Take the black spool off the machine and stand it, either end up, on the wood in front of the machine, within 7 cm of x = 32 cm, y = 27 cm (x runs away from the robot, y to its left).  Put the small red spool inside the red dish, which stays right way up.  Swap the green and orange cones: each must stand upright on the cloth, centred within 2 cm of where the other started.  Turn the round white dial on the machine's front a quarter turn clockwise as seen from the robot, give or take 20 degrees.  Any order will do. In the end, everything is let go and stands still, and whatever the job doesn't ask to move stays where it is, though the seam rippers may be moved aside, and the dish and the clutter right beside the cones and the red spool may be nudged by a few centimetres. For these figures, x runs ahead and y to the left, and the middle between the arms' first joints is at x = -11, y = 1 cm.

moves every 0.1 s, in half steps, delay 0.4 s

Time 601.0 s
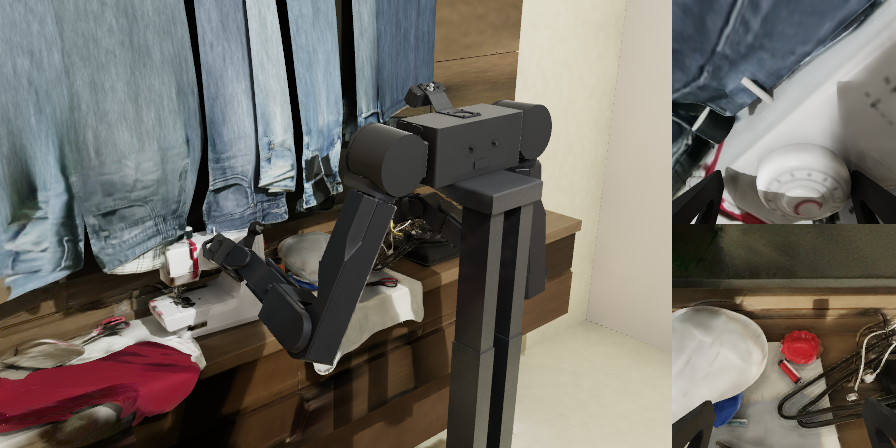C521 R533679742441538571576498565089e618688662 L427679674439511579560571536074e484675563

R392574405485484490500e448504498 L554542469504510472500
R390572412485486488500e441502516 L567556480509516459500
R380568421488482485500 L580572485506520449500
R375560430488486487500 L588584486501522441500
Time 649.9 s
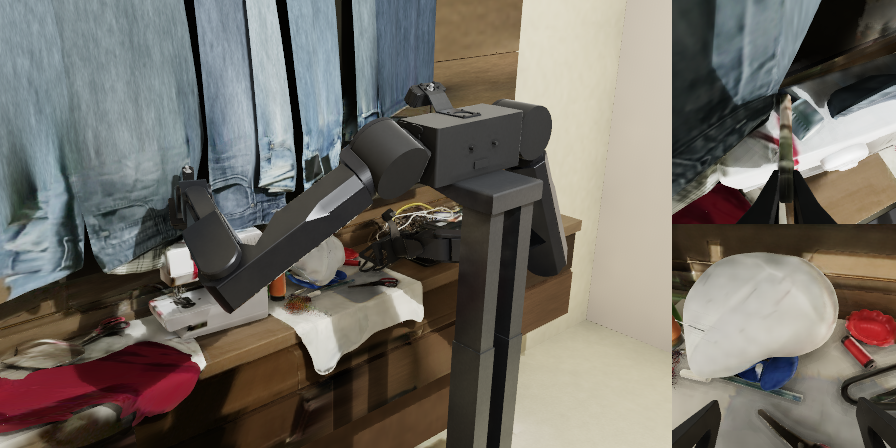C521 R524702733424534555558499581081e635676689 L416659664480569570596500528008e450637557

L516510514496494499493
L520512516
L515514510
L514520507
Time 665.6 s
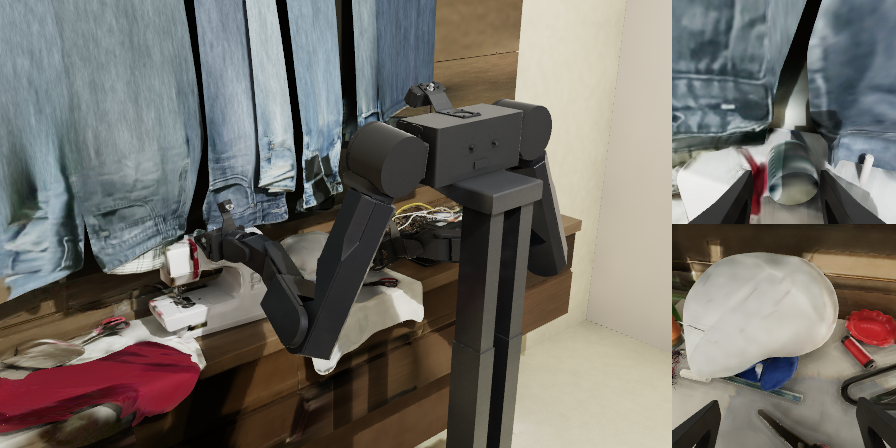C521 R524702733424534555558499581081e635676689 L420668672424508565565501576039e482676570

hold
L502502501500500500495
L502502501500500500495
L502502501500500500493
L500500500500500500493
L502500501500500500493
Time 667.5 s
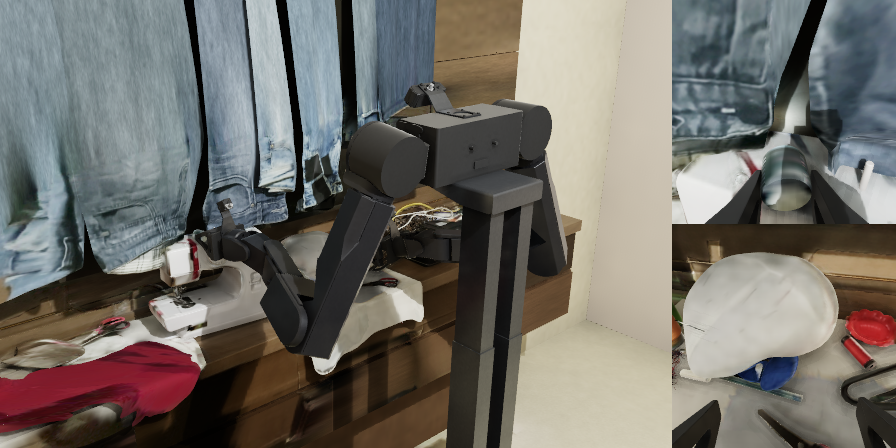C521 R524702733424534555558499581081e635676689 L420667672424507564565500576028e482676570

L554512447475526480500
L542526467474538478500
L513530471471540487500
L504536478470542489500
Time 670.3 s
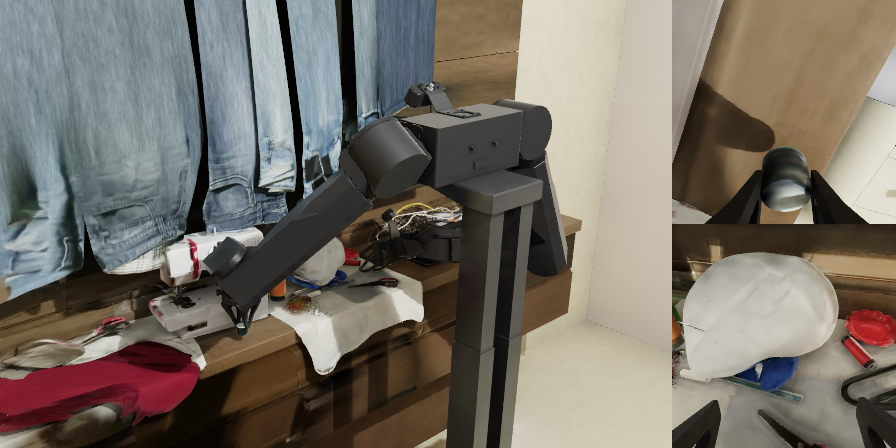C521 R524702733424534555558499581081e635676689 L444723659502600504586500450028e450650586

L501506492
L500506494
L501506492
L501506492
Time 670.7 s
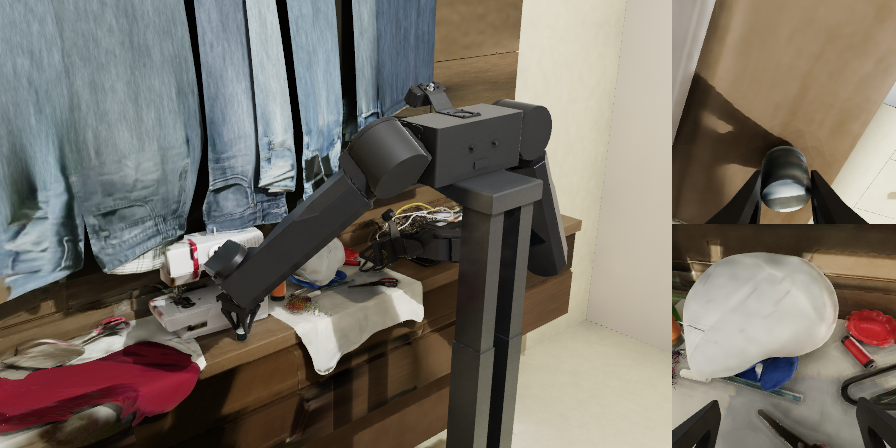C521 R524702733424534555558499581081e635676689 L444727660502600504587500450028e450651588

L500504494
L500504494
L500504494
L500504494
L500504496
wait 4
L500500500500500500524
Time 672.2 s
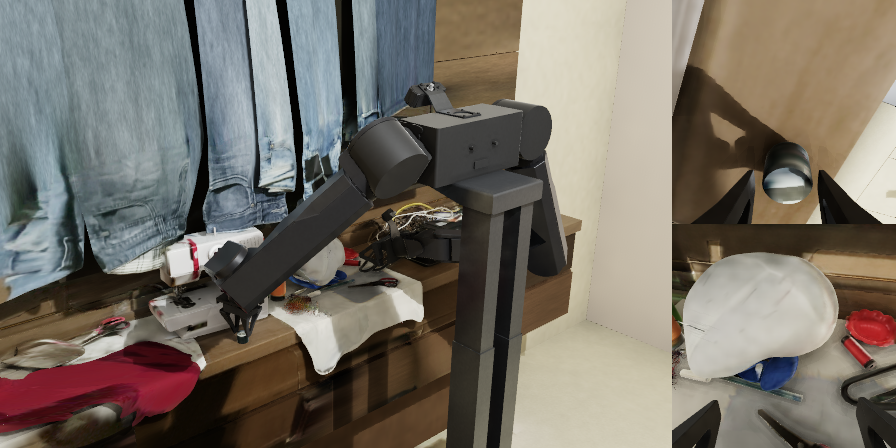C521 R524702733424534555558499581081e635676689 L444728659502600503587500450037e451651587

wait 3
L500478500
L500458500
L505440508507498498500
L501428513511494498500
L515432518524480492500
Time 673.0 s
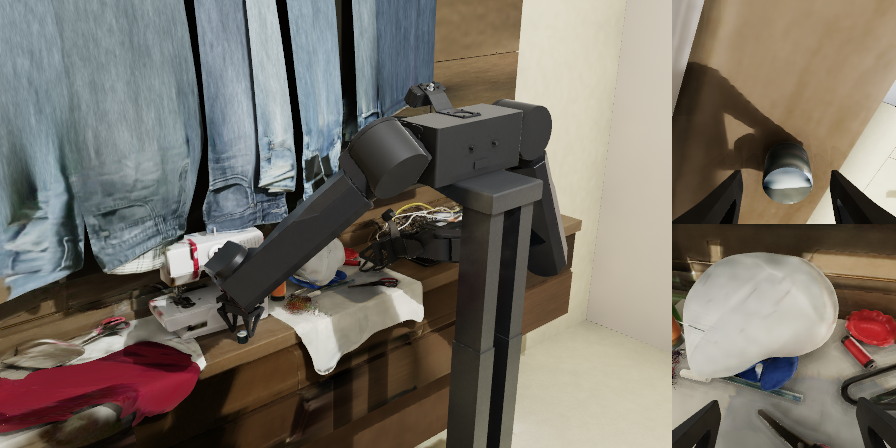C521 R524702733424534555558499581081e635676689 L444728659502600503587500450051e451651587

L533440527535466487500
L547452522539462487500
L550454525543462488500
L549452529545462493500e537528439
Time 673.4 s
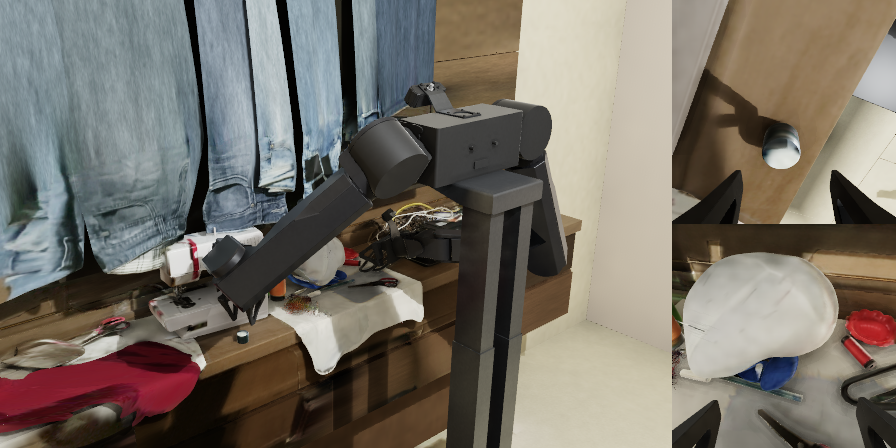C521 R524702733424534555558499581081e635676689 L445718660504600506589499455051e450650583

L546450530546462496500e545534448
L552456532544464501500
L556462538544460501500
L577468556545462500505
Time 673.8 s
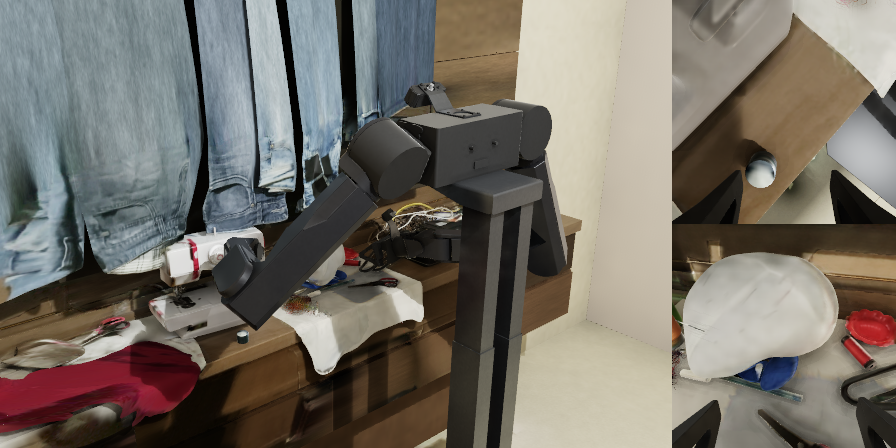C521 R524702733424534555558499581081e635676689 L452711665506594534599499486051e456655572

L578472559544460503505
L576482566542458507500
L577494569538458508500
L585508576534458506500
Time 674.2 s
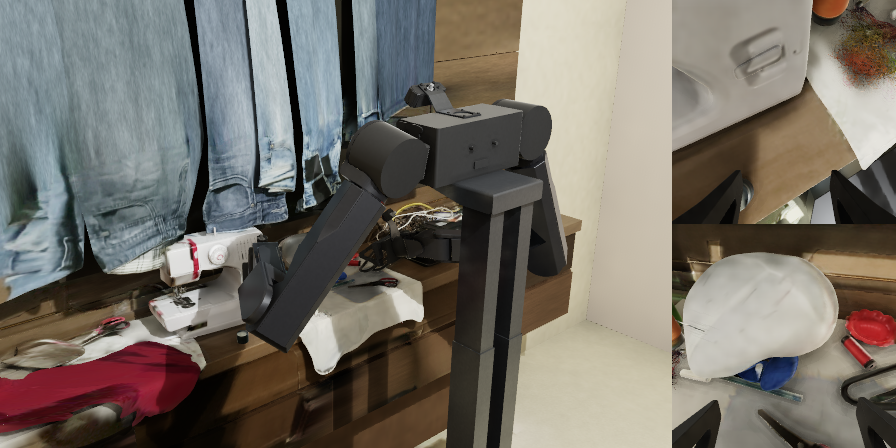C521 R524702733424534555558499581081e635676689 L458705670486580559598503518052e468664565

L587524577531456509500
L578542582524456511500
L566550586519458511500
L525546582510474508500
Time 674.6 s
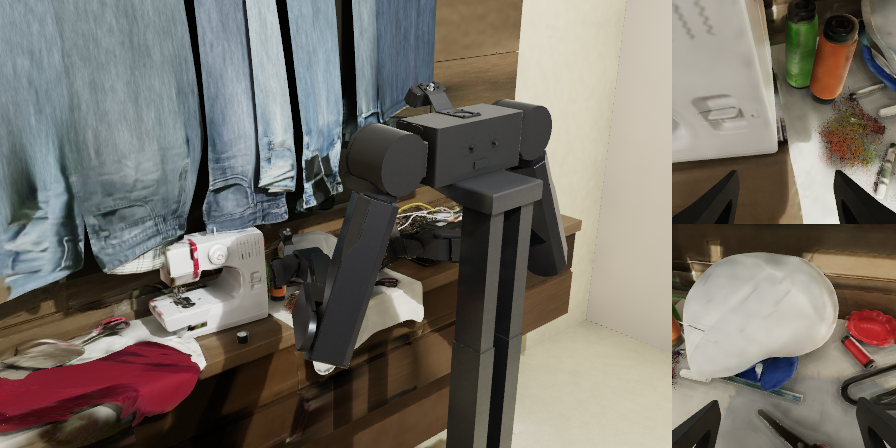C521 R524702733424534555558499581081e635676689 L468701683456556570586504551055e492681574

L483536575500488504500
L444510547502492507500
L449504528499494502500e451490539
L478502513e463494518
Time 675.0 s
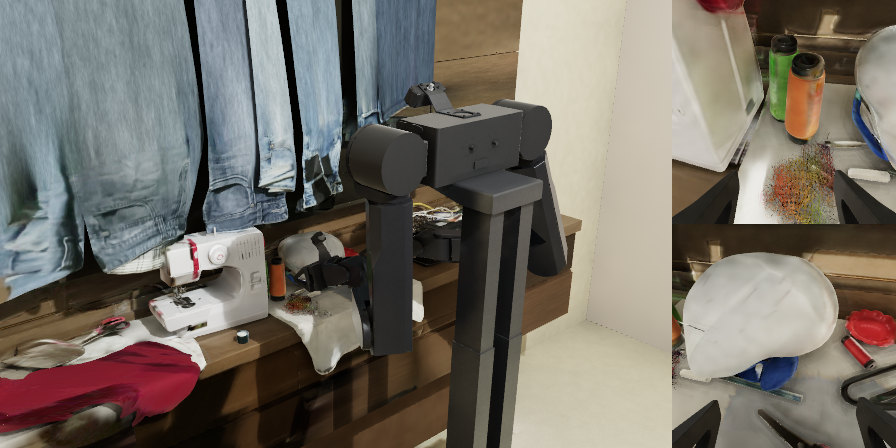C521 R524702733424534555558499581081e635676689 L482707698430537561566499575055e518689594

L488490515
L490488509
L494488511
L494488511
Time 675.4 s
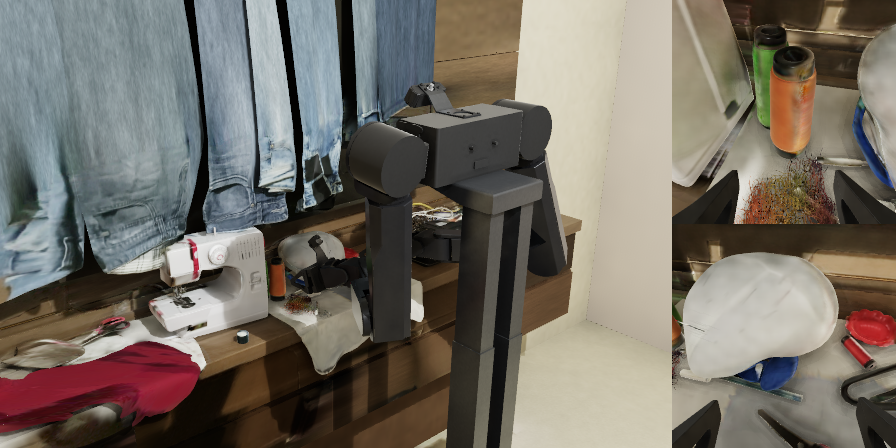C521 R524702733424534555558499581081e635676689 L477711705426536557561499579055e518688605

L494488511
L493490508
L494492504
hold
hold
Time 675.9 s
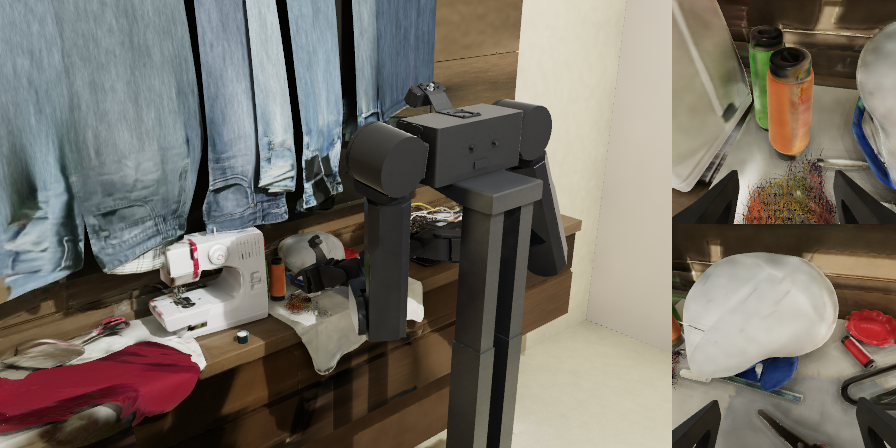C521 R524702733424534555558499581081e635676689 L476711706426535558562500579055e516688605

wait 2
L486504514502498501500
L473510526502496501500
L464516534498494499500
L463518531499492497500
L469516531e468484541
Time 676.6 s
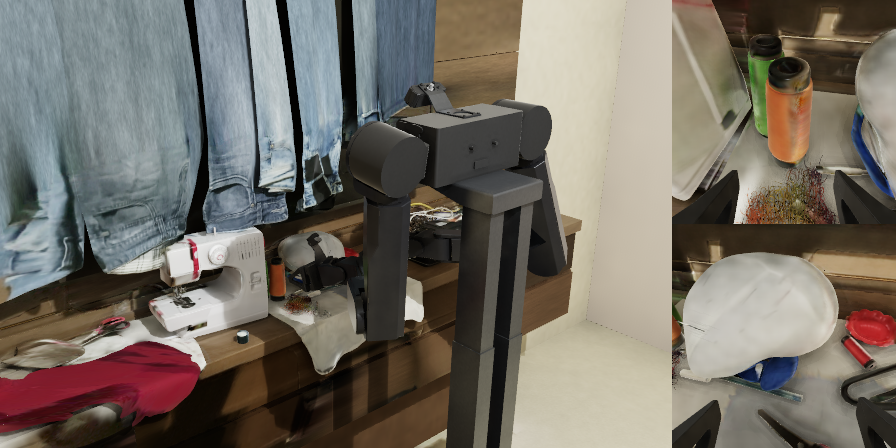C521 R524702733424534555558499581081e635676689 L475710706426535558562500578055e515688606

L471516526e461484535
L468504529498502506500
L464510521
L472516513
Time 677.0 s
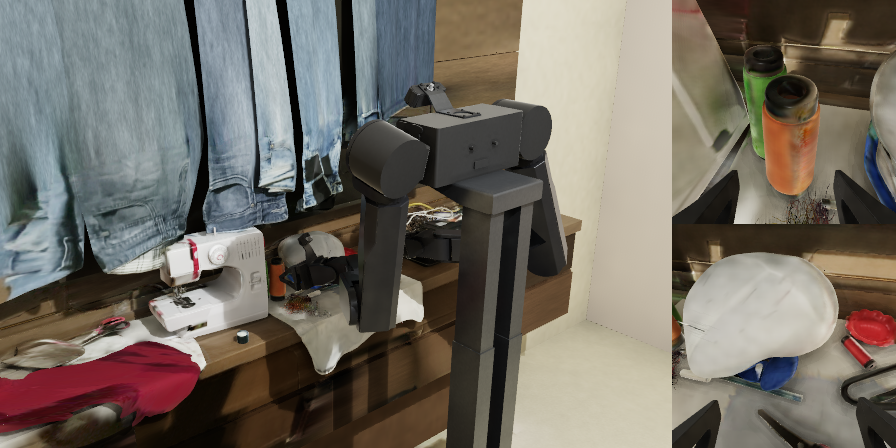C521 R524702733424534555558499581081e635676689 L468712712424534556559499581055e511686613

L473512509
L485508505e483492511
L494504500e488496504
hold
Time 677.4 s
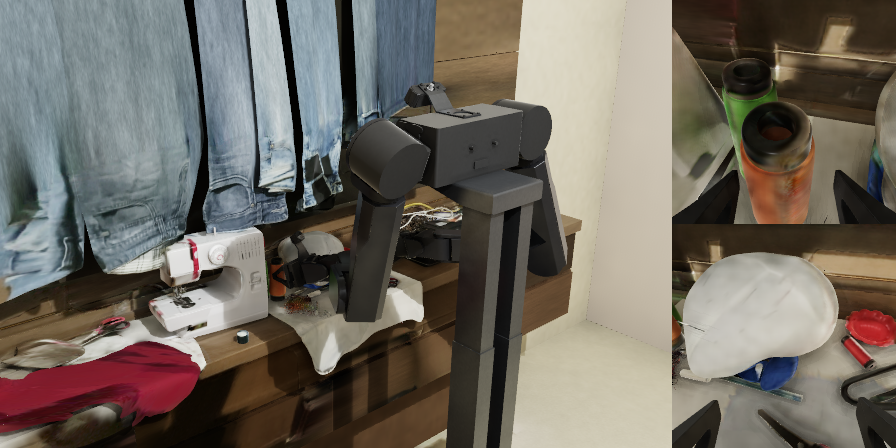C521 R524702733424534555558499581081e635676689 L463713718425533557560500580055e505683619

hold
hold
L501502498498502499472
L501502498498502499472
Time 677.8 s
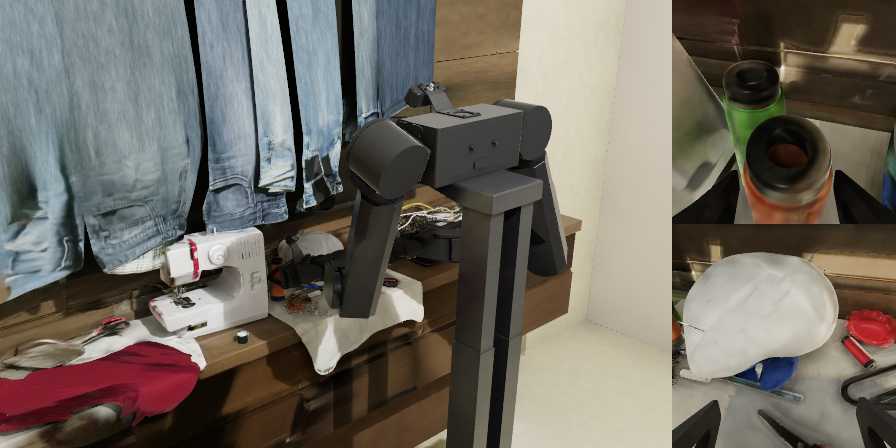C521 R524702733424534555558499581081e635676689 L460714719424535555559499581055e503681622

L499500497499500502484
L501500498500500500489
L503502499500500500489
L503502499500500500489
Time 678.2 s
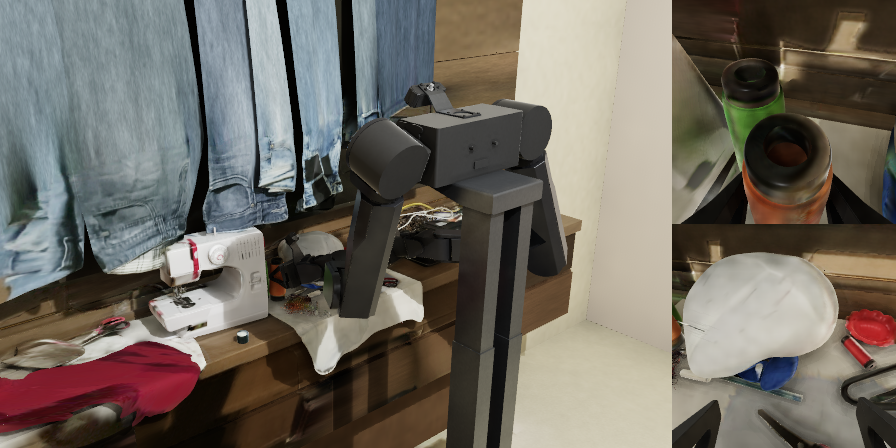C521 R524702733424534555558499581081e635676689 L460714719424535555559500581043e503681622

L505488498
L508472495
L513458494
L518458492
L532474482
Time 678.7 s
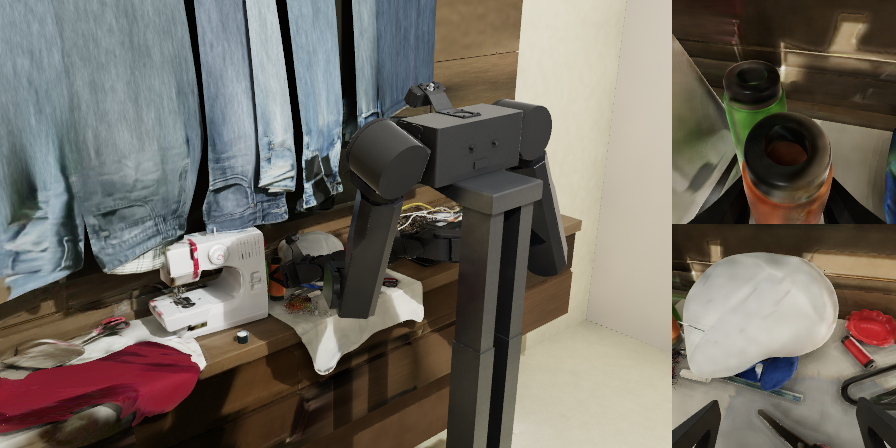C521 R524702733424534555558499581081e635676689 L460714719424535555559501581039e502681621

L544488474e502510473
R483488483500500500472 L565500456e513516460
R466476464500502500472 L578500450
R423468427499494504484 L588494430503506497490
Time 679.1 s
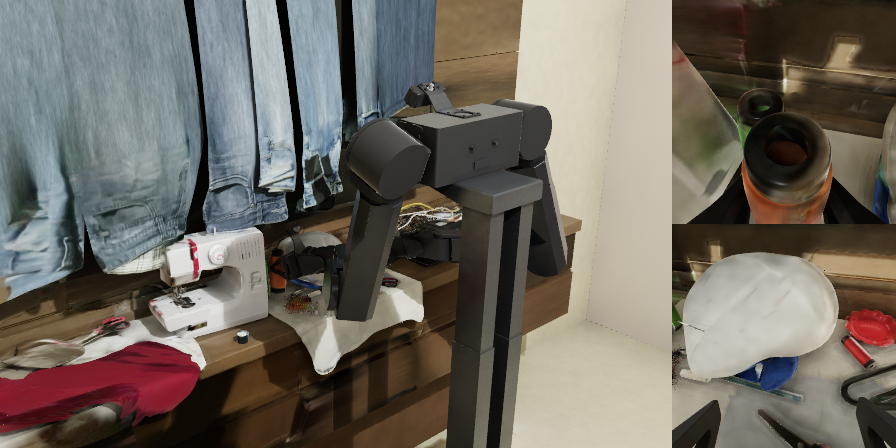C521 R524702733424534555558499581081e635676688 L461707718424534555559501581039e502682619

R391468398498488506500 L591488416501510496490
R372490397498480506500 L524468407503522499490
R369512404498472506500 L461452411503534497490
R374546436501476498500 L403440411505536504490
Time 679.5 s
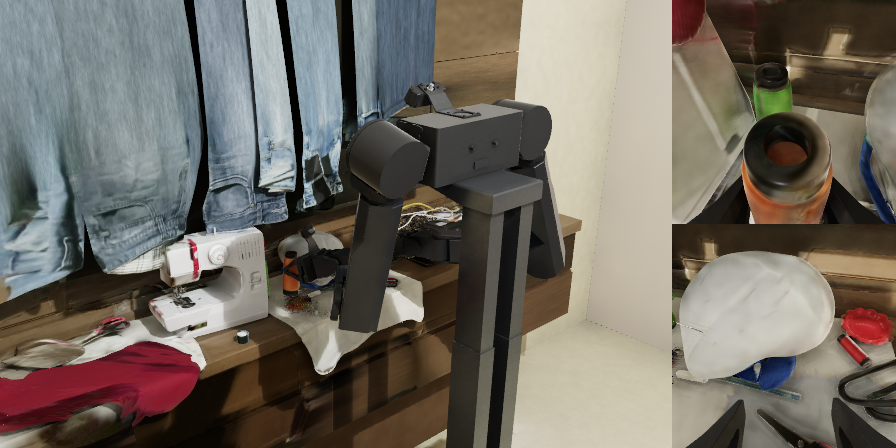C521 R522701730426536557560497580051e631678687 L473706709424534555559502581039e503684610

R377562459501480496500e391510500 L394440418507538503490
R375556496501486496500 L416462428506536502490
R381550526500496496500 L427478437503532503490
R405540544500500494500 L448492455502520501490
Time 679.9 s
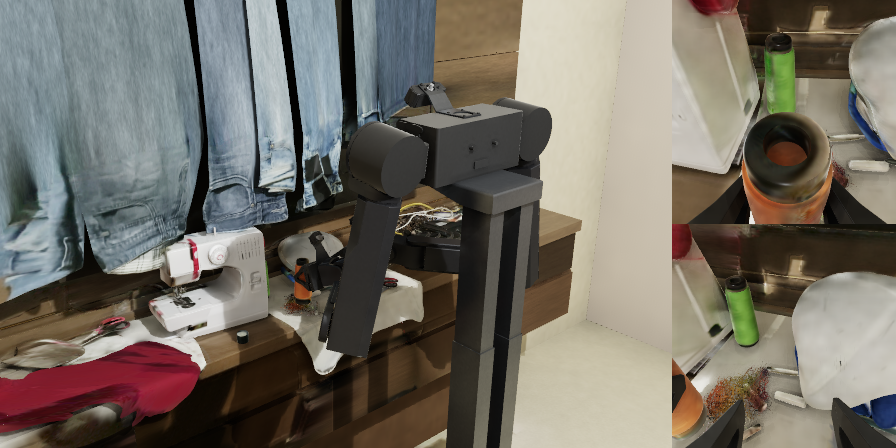C521 R498700711417533545548501588052e614684684 L476703692437538568574501567039e496684588

R422538537498500493500 L461492468501512503490e478466456
R450532526 L488498487501506498490
R468528518 L491504490
R486516510 L496504494
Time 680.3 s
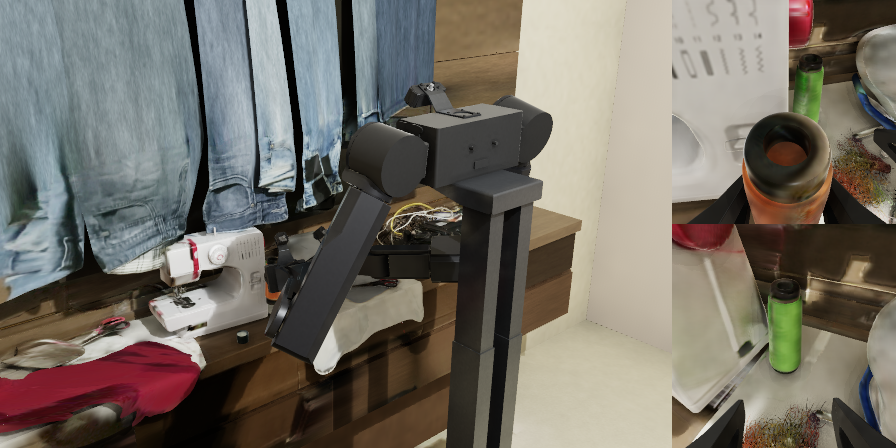C521 R476707709413532538540500592052e594684685 L462698681457536583589500546039e475671566

R495508507 L495502496
R497500503 L496502494
R497498503 L497502497
R497500503
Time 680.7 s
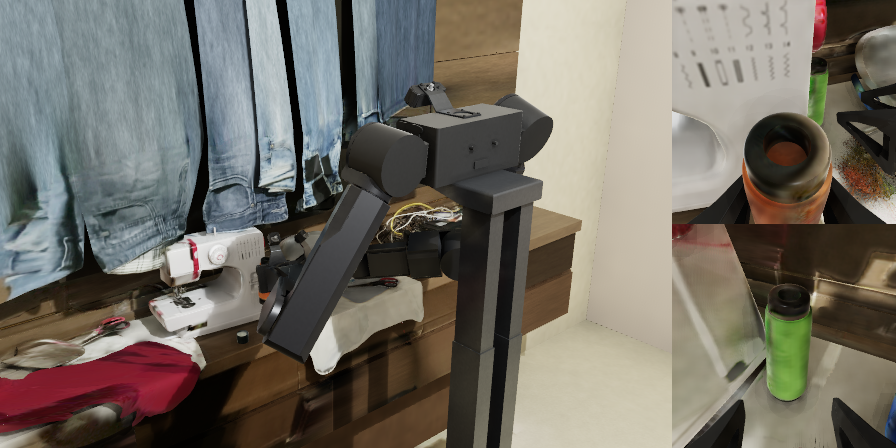C521 R464711714414534537539498592052e581680689 L458696678462534586591500540039e472667562

R497500503
R497498503
R497496503
hold
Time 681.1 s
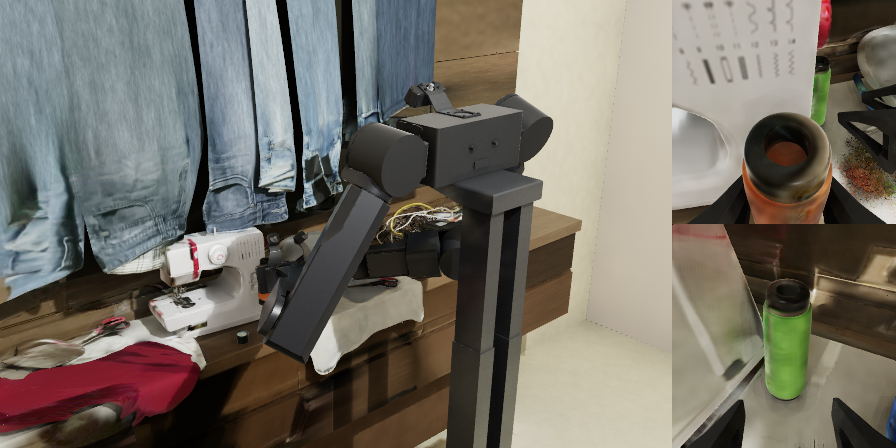C521 R464712714414534538539498592052e580680689 L457697677461535585591500541039e472667561

hold
hold
hold
R485502507
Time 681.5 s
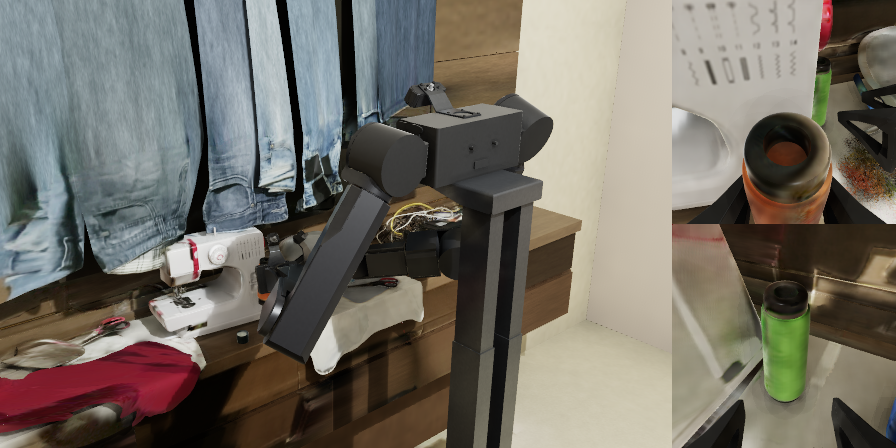C521 R464712715414534538540499592052e580680689 L457697677461535585591500541039e472667561

R469504514
R461502520
R461504520
R468512518
R470516519
R472514519
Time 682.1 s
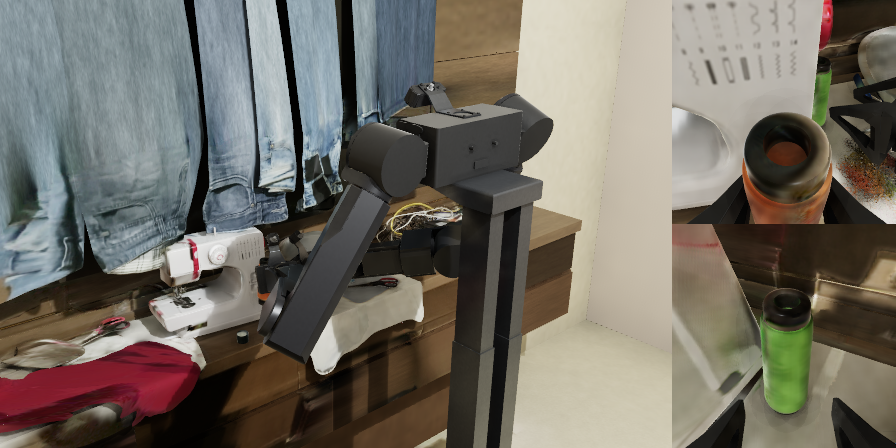C521 R461712716414534537540499592052e577679689 L457697677461535585591500541039e472667561

R470512519
R477512515e461470518
R484512509e470474517
R495512502506496496500
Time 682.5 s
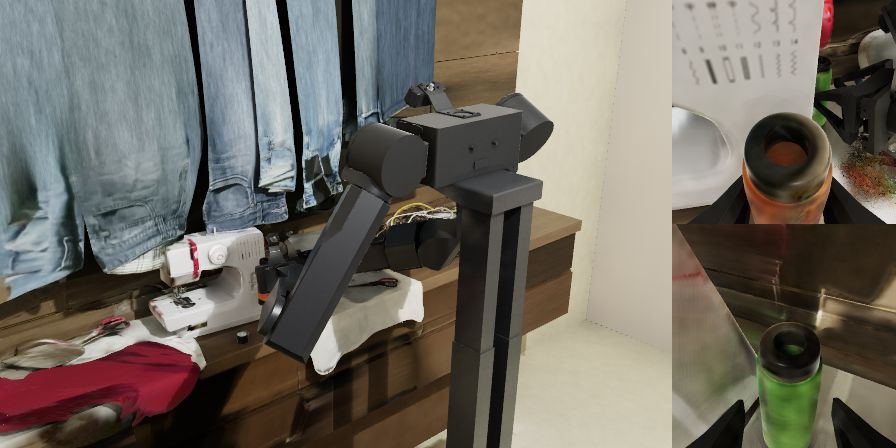C521 R453712719414533537539499592052e568674691 L457697677461535585591500541039e472667561

R503512499
R502510494
R500504494
R502504494
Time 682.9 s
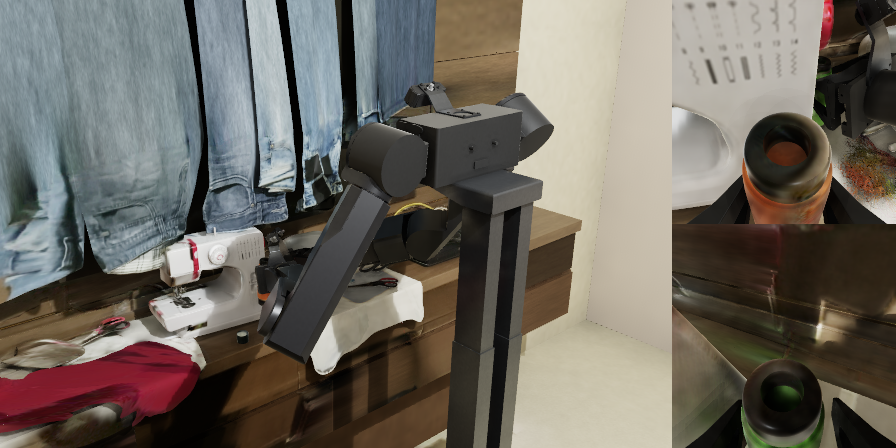C521 R447713723414533538540500591052e560669694 L457697677461535585591500541039e472667561

R500504494
hold
hold
hold
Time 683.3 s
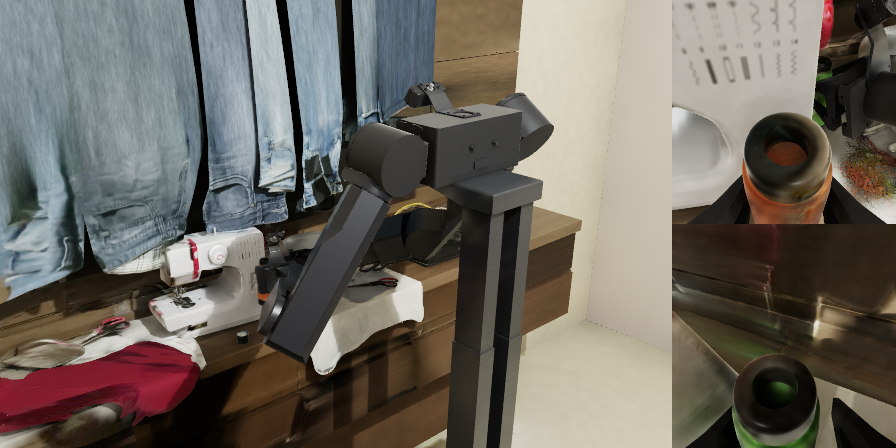C521 R448714723414534538540499591052e560668694 L457697677461535585591500541039e472667561

hold
R502500501500500500476
R502500501500500500476
R501498503500502500488
R501500503500502500489
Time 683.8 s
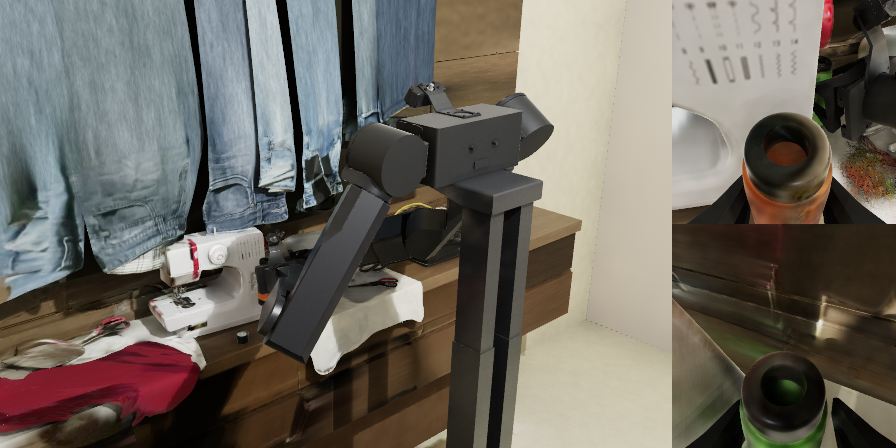C521 R447714723414534538540499592052e559668694 L457697677461535585591500541039e472667561

R500498500500500500489
R500500500500500500489
R504484500
R507470498
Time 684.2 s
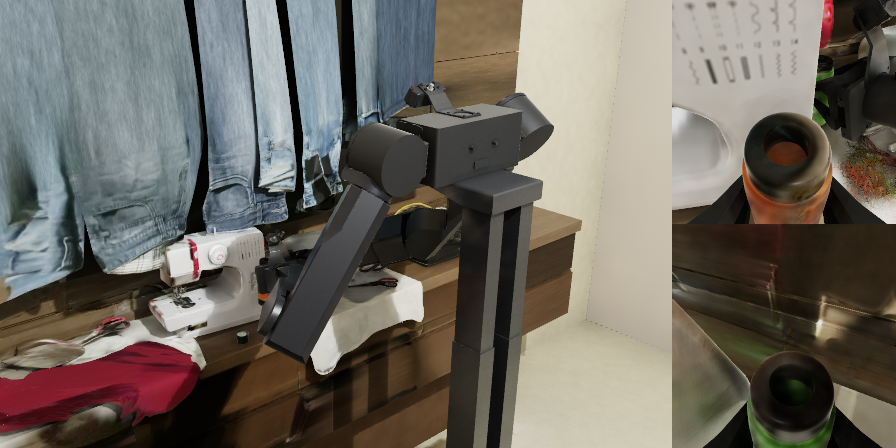C521 R447714723414534538540499592039e560668694 L457697677461535585591500541039e472667561

R508454495
R518456503
R537472499
R549482488
R569494474e580532504
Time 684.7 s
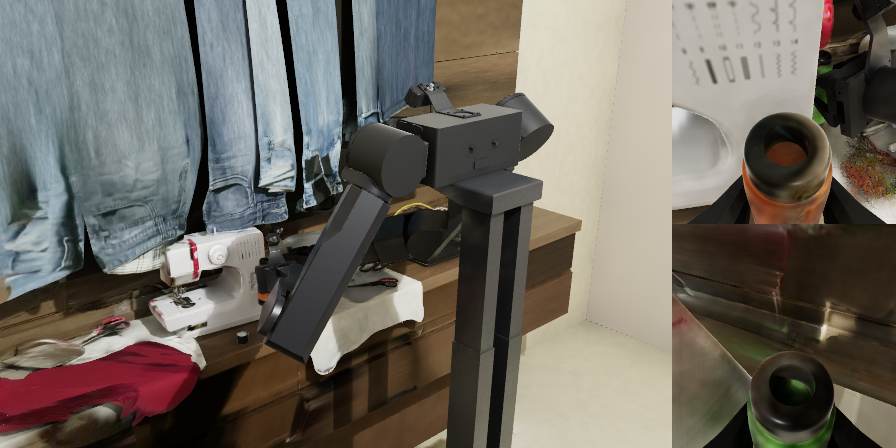C521 R447710721414535537540500592039e561669694 L457697677461535585591500541039e472667561

R585494467e594534501
R605490460
R616486451
R621484449 L519500513500490500490
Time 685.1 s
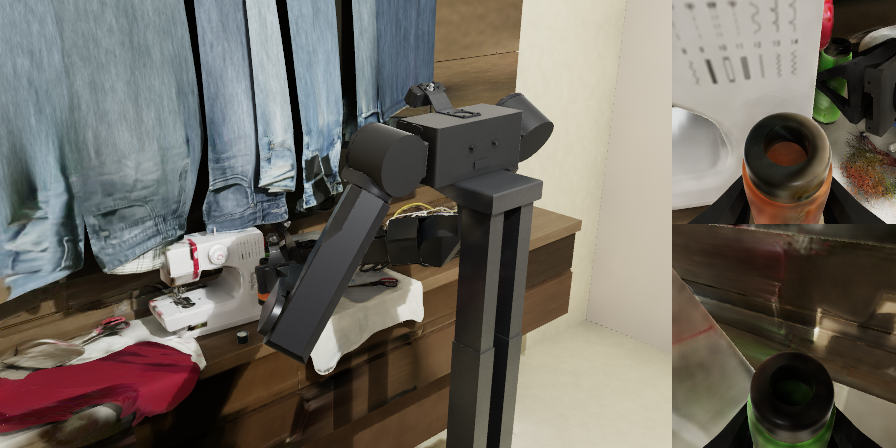C521 R454706719414535538541500591039e571674694 L457697677461535585591500541039e472667561

R623482456 L535500528500478500490
R620476498503504503490 L583502563504470495490
R620476532503510503490 L612506582505462493490
R614476568503516503490e605488498 L621518594507458492490
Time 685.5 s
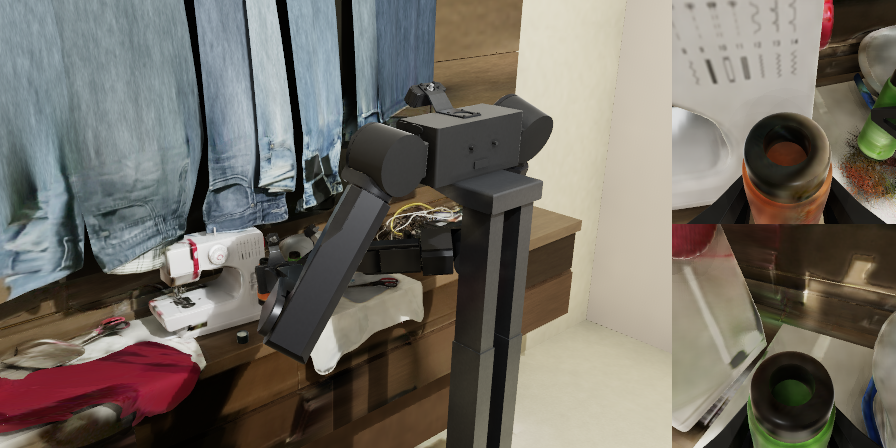C521 R474707711415535538541500591039e591680692 L456697676458535584590502544039e474668563

R609474592503520503490e595482503 L608528595505456498490
R602478593502520501490 L579534591501460498490
R598480587504516500490 L561538589496464499490e610504647
R582482573504514501490 L506520577497474503490
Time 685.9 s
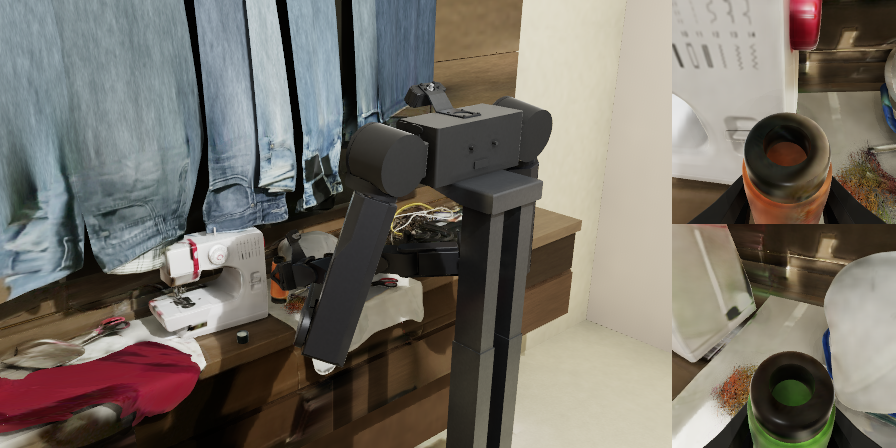C521 R495706708415535540542500591039e611682690 L465698682438535571576503565039e487680575

R569486560502512501490 L467512567498486499490
R546488538502508501490 L427498548500492504490
R532486529 L420494538500496504490e440478546
R517490517 L428490539e437476543
